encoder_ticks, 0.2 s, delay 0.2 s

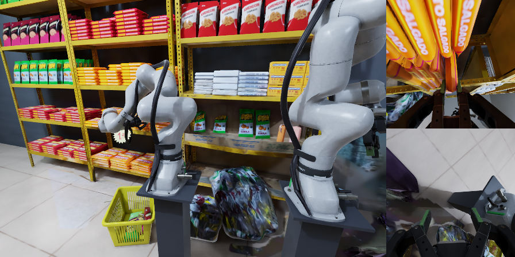R joints -49 -14 0 -157 -26 120 104, 131 -578 682, -50 -1 -87, -64 68 36, 82. L joints 22 61 49 -101 -106 50 60, 481 646 696, 70 -71 1, 0 1 100, 25. Camera -731 19 1032, 93 22 -29, 23 -97 -1
1493,1888,2049,262,1747,3413,3233,82,2301,2741,2610,896,845,2618,2726,25

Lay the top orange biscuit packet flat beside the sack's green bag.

1493,1888,2049,262,1747,3413,3233,82,2377,2795,2634,1014,932,2518,2753,10
